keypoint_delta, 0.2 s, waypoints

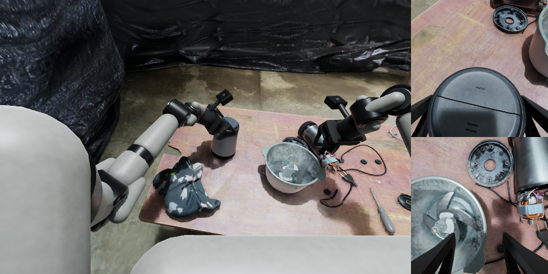R 371 462 427, -12 92 36, 99 7 14, 49. L 84 504 544, 75 61 26, 37 -7 -92, 86. Base. Camera 636, 0 72 70, 100 -1 0

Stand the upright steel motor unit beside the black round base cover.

R500500499495499501503499503 L500498500485503538515497462 B500500499
